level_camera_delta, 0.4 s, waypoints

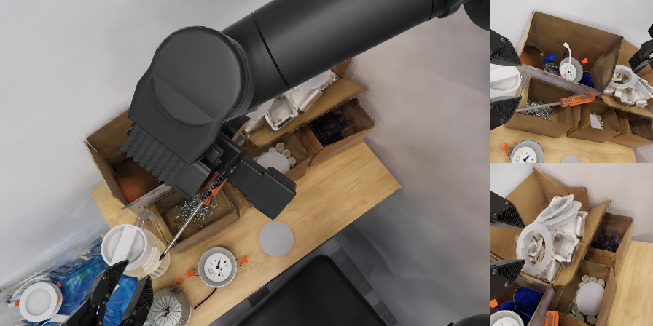R 2 532 257, 29 76 59, -54 63 -55, 40. L -164 573 7, 15 60 78, 68 51 -52, 39. Camera 816, 1 95 31, 100 -1 0

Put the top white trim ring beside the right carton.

R535396579520544513498 L500500500500500500501
